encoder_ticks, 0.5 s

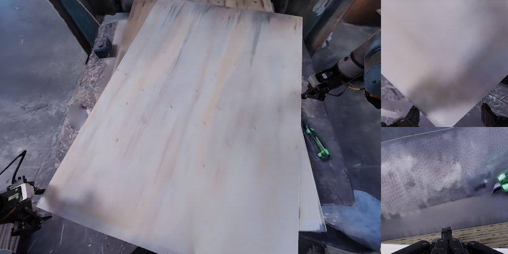R joints 68 -42 58 -104 -81 -98, 795 -468 97, 5 16 -99, -97 24 -1, 0. L joints 97 -96 135 -129 -90 -114, 343 506 87, 0 0 -100, -85 -52 0, 87. Camera 398 8 665, 39 2 -92, 3 -100 -1
2817,1566,2702,863,1129,933,0,3150,957,3583,579,1020,753,87

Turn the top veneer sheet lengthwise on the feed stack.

2822,1581,2681,852,1138,895,0,3095,876,3642,599,1019,660,87
